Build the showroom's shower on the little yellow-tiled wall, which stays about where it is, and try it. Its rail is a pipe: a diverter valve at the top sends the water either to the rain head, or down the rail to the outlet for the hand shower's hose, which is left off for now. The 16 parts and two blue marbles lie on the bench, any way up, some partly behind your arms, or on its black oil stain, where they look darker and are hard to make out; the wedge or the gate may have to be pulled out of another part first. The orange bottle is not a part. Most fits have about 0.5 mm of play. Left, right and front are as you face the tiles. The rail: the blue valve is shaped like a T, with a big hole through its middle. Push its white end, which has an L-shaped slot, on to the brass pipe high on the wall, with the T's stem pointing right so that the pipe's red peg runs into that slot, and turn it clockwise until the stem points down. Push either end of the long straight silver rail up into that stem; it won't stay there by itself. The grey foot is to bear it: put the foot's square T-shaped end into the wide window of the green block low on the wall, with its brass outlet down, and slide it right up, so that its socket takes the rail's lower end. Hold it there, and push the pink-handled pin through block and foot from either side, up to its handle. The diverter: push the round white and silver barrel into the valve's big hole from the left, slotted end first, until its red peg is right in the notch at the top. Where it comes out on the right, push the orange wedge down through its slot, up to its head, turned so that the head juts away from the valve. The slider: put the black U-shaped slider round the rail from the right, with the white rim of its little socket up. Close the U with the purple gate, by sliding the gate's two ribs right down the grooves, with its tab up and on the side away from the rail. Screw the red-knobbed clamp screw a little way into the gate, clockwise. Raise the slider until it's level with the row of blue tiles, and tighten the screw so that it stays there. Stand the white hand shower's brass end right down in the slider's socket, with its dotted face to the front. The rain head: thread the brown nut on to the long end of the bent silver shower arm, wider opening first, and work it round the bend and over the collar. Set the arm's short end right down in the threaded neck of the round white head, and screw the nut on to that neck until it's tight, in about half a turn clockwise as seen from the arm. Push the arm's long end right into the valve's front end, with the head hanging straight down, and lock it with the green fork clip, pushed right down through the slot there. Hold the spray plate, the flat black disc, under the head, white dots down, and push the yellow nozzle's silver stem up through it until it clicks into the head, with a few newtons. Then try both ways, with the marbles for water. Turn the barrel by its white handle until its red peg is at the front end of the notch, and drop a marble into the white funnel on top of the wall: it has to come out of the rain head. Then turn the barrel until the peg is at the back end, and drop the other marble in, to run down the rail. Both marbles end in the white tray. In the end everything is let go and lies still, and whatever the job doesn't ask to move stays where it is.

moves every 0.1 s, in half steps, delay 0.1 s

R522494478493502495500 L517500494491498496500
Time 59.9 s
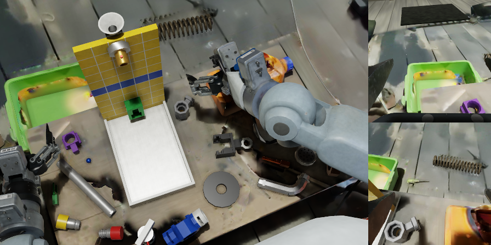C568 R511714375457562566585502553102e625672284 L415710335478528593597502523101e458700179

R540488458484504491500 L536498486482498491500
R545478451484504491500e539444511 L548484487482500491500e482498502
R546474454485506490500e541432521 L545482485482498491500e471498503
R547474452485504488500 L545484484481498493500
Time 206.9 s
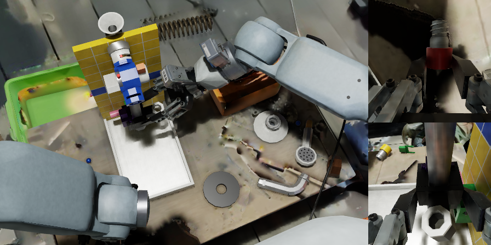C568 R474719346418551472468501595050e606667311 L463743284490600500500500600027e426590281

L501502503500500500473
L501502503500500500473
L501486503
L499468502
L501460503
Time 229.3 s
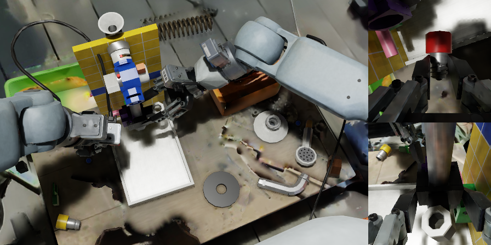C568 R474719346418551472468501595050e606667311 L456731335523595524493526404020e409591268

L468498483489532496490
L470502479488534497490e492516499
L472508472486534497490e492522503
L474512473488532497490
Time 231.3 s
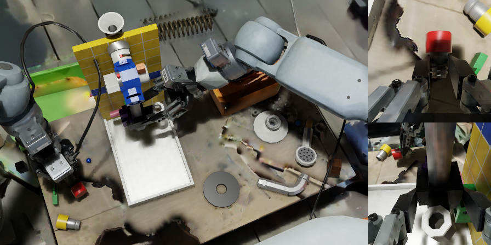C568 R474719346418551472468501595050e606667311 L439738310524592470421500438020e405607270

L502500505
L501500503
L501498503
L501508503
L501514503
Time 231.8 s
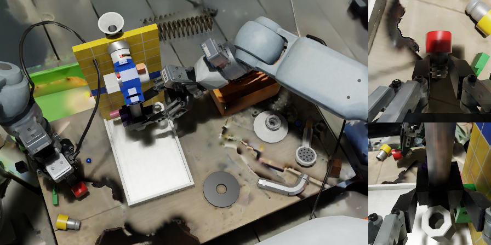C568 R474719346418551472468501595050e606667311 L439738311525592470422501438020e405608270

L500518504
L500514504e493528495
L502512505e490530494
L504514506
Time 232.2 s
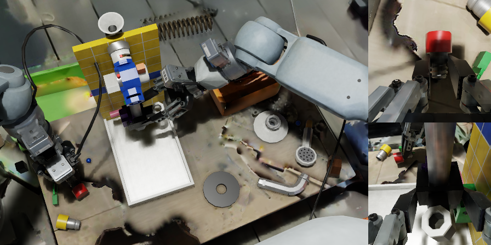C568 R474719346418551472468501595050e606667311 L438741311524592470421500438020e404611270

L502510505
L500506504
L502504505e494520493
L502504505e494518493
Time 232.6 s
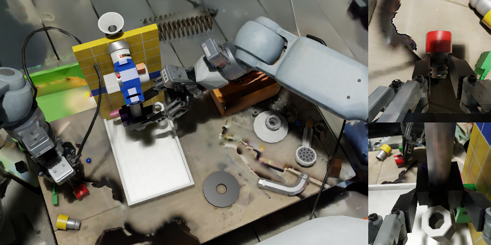C568 R474719346418551472468501595050e606667311 L438743311524592470421501438020e403614269

L503502503
hold
hold
hold
hold
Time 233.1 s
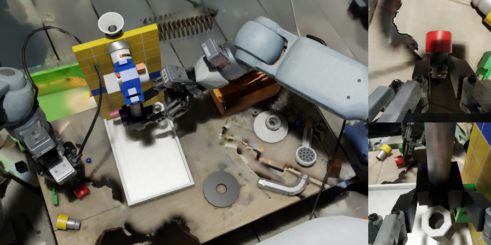C568 R474719346418550472468501595050e606667311 L439743311525592470421501438020e403615268

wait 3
L500500500498500499514
L500500500498500499514
L502500501500500500512
L504500500
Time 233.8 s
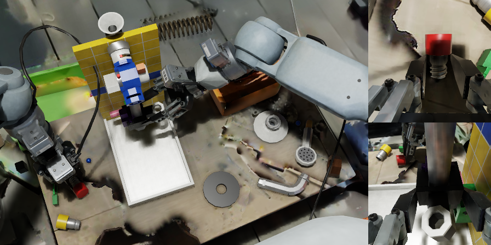C568 R474719346418550472468501595050e606667311 L438743311525592470422501438030e403616268

L504500500
L503500499
L503500499
L499482504
L494464510
L490456515
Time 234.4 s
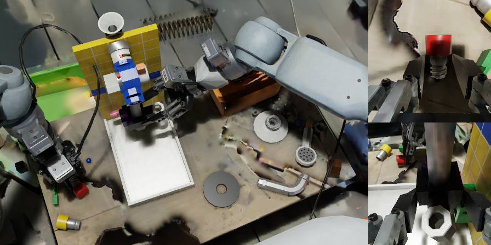C568 R474719346418550472468501595050e606667311 L438741312525592469422501438032e402615268

L488460515e487496484
L492472510e485508483
L499484508
L501494503
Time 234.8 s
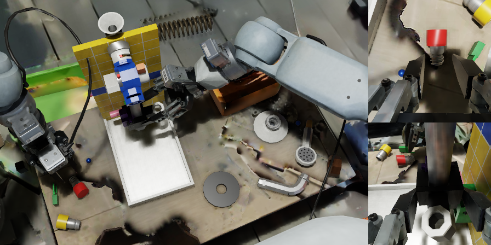C568 R474719346418550472468501595050e606667311 L436735314525592470422501438032e401613266

hold
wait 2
L503496499503484497500
L508494497507470492500
L509494493506466490500
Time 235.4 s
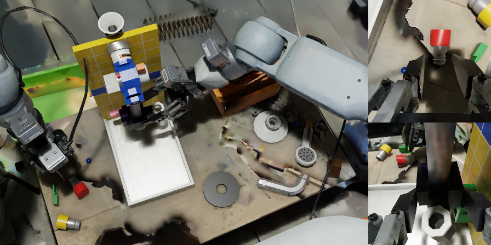C568 R474719346418550472468501595050e606667311 L436734315529592474427503432032e398613263

L516492491506466490500e460514439
L516492493508466490500e459516434
L518494492507466488500
L519496490506468490500
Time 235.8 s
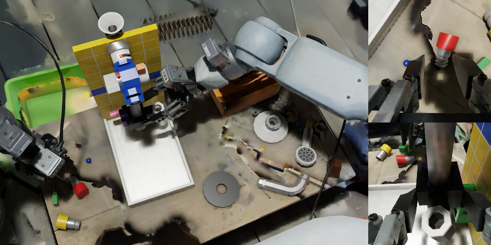C568 R474719346418550472468501595050e606667311 L438732314540591488448512416032e390614250

L516494491506468490500
L517494490506466490500
L514494493506466490500
L514496491506468490500
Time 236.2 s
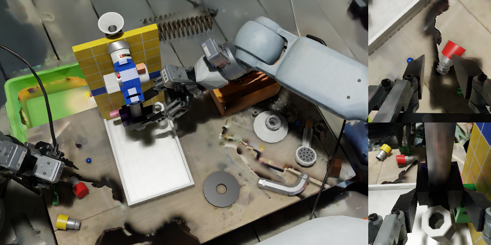C568 R474719346418550472468501595050e606667311 L439731314547588504472519406032e385615238

L514498493506466490500e482520432
L517500490506466490500e484524431
L519502490506466490500
L520502488506468490500
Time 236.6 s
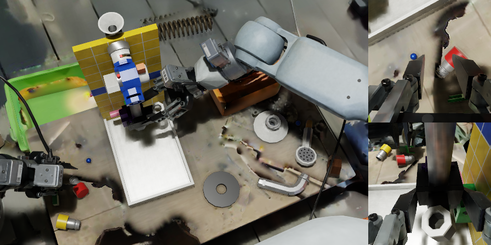C568 R474719346418550472468501595050e606667311 L440731313549584522499526403032e381618225

L518504488506468490500
L516504487506466491500
L516504487504466491500
L518504488504468489515
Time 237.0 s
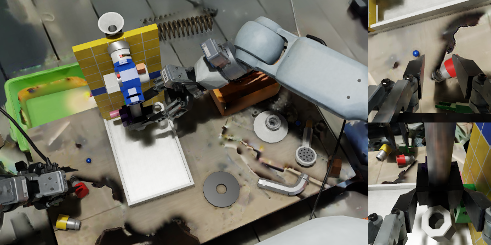C568 R474719346418550472468501595050e606667311 L442732313547580538525530408032e380621214

L515504489506466490515
L516504487506466491511
L519504486504468491500
L518504488504468489500
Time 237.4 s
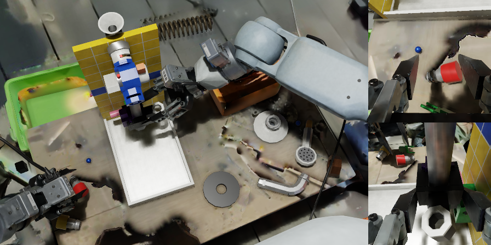C568 R474719346418550472468501595050e606667311 L443732312540575554550532419047e380623206

L513504488506466490500e503522471
L514506486504466491500e503522475
L519504486504466491500
L518502488504466491500
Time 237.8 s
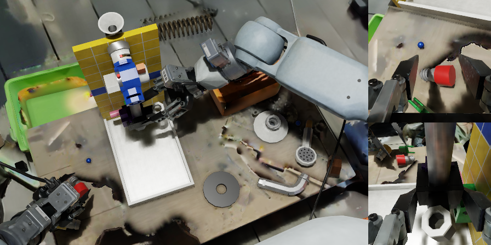C568 R474719346418550472468501595050e606667311 L443733311528570566571531437047e381627201

L517504483504468491500
L519502486504468491500
L522502487504468489500
L522500489504468489500
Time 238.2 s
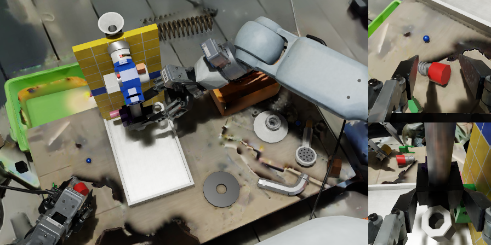C568 R474719346418550472468501595050e606667311 L443733309513566574587529459047e381631202

L519502486504468489500
L520500488504468489500
L518502488502466490500
L517500490502466490500e514554525
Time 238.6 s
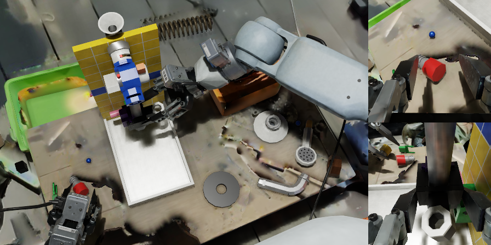C568 R474719346418550472468501595050e606667311 L444733308497563578596524484047e382638207

L519500490504468489500e515558521
L515502489504466489500
L513504488503466488500
L514506491503468488500
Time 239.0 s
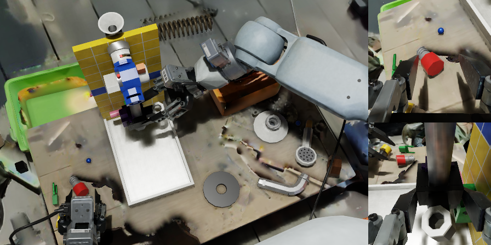C568 R474719346418550472468501595050e606667311 L444733306480561577598518511047e385649213

L509506493503468488500
L507508494503466488500
L504510495502464490500e538568508
L507512494502466490500e542572502
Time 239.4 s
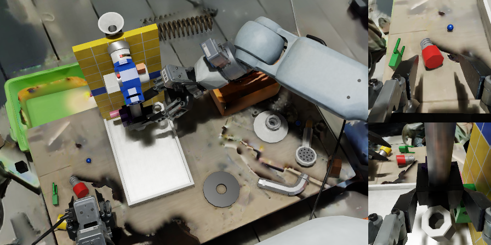C568 R474719346418550472468501595050e606667311 L445734304466561571593510535047e391660217

L503512493501464487500
L502510494502468490500
L498516488500466489500
L497518486497474490500
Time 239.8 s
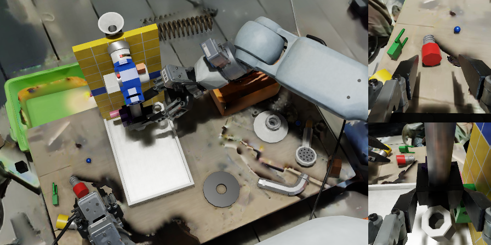C568 R474719346418550472468501595050e606667311 L446735305455562564583504555047e404679207

L496514488499482493500
L495504496501492498500
L501504496e517510485
Le510504491
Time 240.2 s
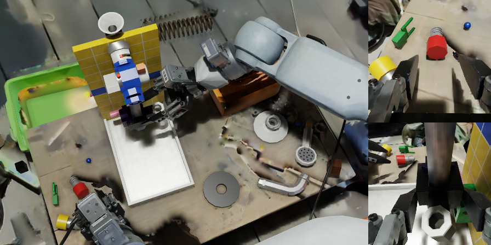C568 R474719346418550472468501595050e606667311 L445737303451564559577501564047e416689197

L503500499
L504500500
L504500500
L504500500
L504500500
L504500500
L504500500
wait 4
L494510510
L486520520498502499500
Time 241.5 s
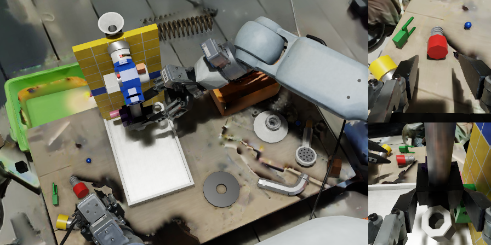C568 R474719346418550472468501595050e606667311 L445737303451564559577501564047e418690195

L476524523e518510488
L474518522e525514480
L481522510
L483516510
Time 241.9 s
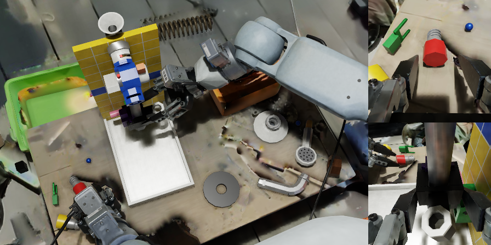C568 R474719346418550472468501595050e606667311 L443741307452565559578501563047e420691194

L488512508e520510488
L491508507e528514483
L494508500498498499460
L494502500497498501460
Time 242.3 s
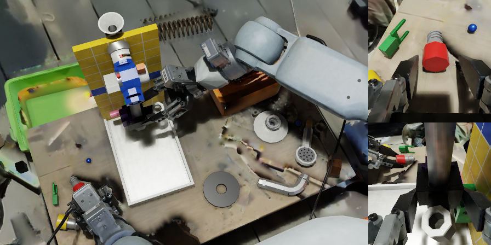C568 R474719346418550472468501595050e606667311 L441743309452565559578501563042e423692192

L496500500500500500463
L497500501500500500471
L494500498500498500471
L496500499500498500471
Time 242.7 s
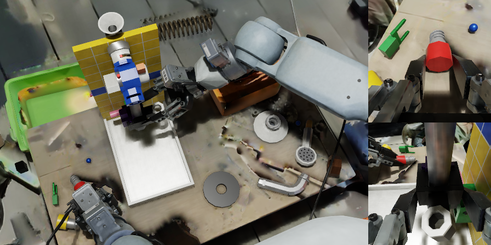C568 R474719346418550472468501595050e606667311 L441743309452565559578501563030e424693192

L496484499
L498468499
L499458502e521508485
L497460503e532512480
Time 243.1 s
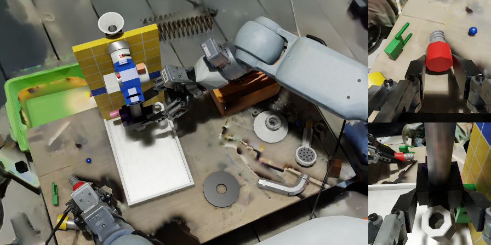C568 R474719346418550472468501595050e606667311 L441740309451565558578502563030e424693192

L498474499
L497480501
L497490501e519506490
L499496502e519506490
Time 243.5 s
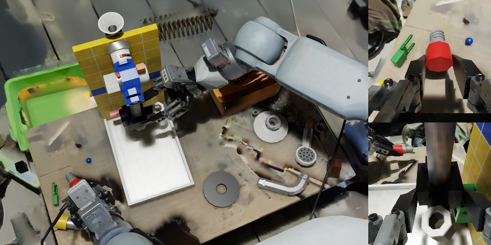C568 R474719346418550472468501595050e606667311 L440735309451565558578501563030e428694189

hold
hold
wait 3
L508500512503516497490
L516502524505532493490
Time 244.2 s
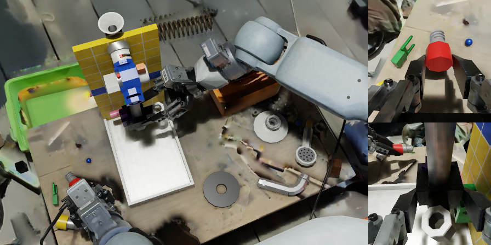C568 R474719346418550472468501595050e606667311 L441735310453565560579500561030e429694188

L510502523504536495490
L511498526505534493490e446458479
L509498525505534493490e449456482
L508500523505534493490
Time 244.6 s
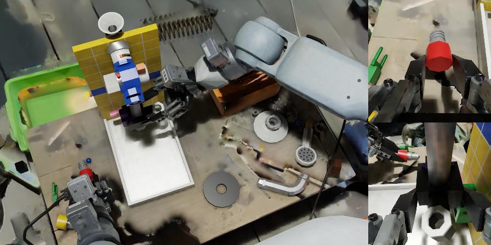C568 R474719346418550472468501595050e606667311 L446735315475565572592493539030e417686184

L504500521503534493490
L501500524503534493490
L497498523502534494490
L496500522502534494490
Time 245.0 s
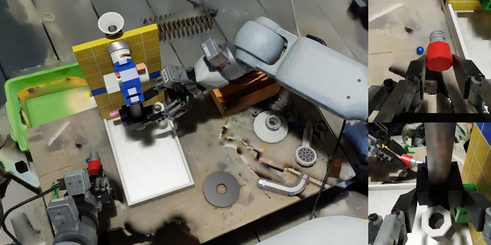C568 R474719346418550472468501595050e606667311 L450735320500564577598485513030e406676183

L495498524503532493490
L491498522501532492490
L489496522501534492490
L487496523500532494490
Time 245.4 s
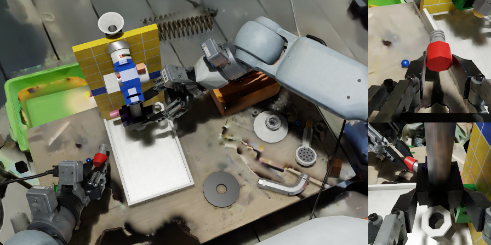C568 R474719346418550472468501595050e606667311 L453733324525561575596477486030e399668186

L487496521500532494490
L489494522501532492490
L482494523499532491490
L484492524499532491490
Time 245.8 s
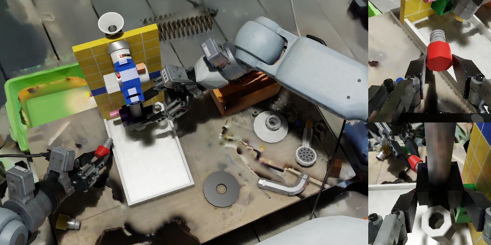C568 R474719346418550472468501595050e606667311 L454731327548558566587471461030e395665194

L486486529499532491490
L487486527499532493490
L486484529499532493490
L487484527499532491490
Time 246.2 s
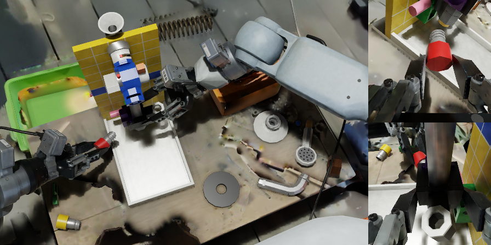C568 R474719346418550472468501595050e606667311 L454728331568554550572464440030e394665207

L489482528499532491490
L487482527497532492490
L491478529497532492490
L491478529499532493490
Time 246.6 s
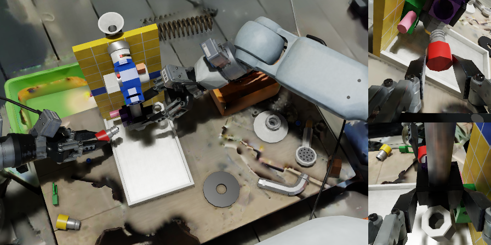C568 R474719346418550472468501595050e606667311 L455724334583549529551458425030e395665225

L494480526498530495490
L495482524497526497490
L494486519499518497490e515468571
L492492514501510498490e507468548
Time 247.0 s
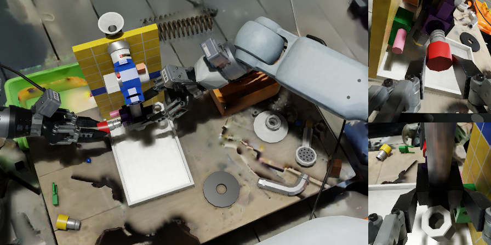C568 R474719346418550472468501595050e606667311 L457719338589544509530455416030e400663244

L488502504
L492502503
L497500503
hold
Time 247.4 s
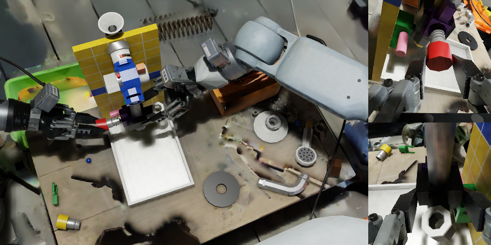C568 R474719346418550472468501595050e606667311 L455719338589544506528455415030e401659249

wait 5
L502498501
L503498499497500501490
L504498500
L506500500
L508500501e490480503
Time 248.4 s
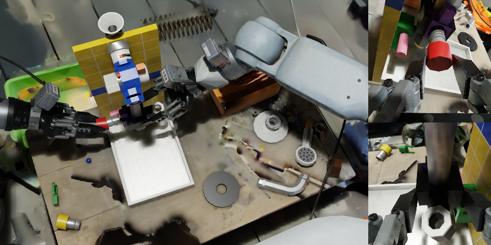C568 R474719346418550472468501595050e606667311 L456718339589545506528455415030e401658250

L511500500e490476504
L507504499
L508504501
L510500502
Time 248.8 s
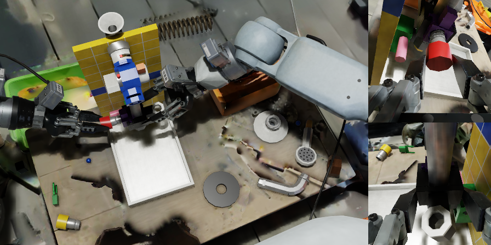C568 R474719346418550472468501595050e606667311 L458719340589545506528455415030e400656251

L516498504
L517500505e496486505
L512500503e493482506
L504502500
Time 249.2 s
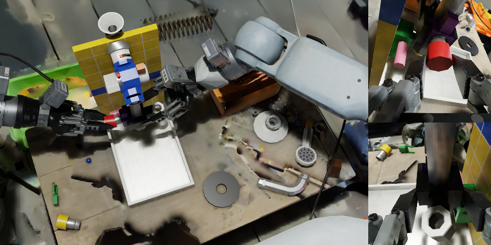C568 R474719346418550472468501595050e606667311 L460718340589544506528454416030e400655252

L504500500
L504500500
hold
hold
